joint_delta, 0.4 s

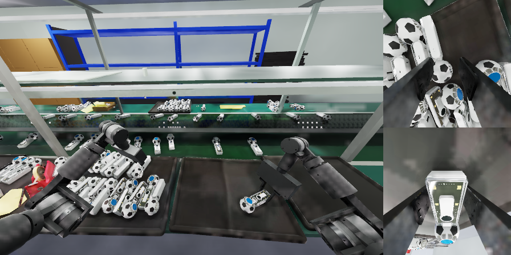R joints 150 -77 59 61 54 -111 -87, 508 -357 31, -12 27 -96, -91 -42 -1, 42. L joints -141 -88 124 -75 -24 98 -8, 662 302 117, 32 -9 -94, -44 -90 -6, 36. Torso joints 502. Base. Camera 138 -2 637, 87 0 -49, -1 -100 -2

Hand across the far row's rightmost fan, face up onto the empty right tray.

R500500500500500500499458 L462477471612529468405499 B500500500
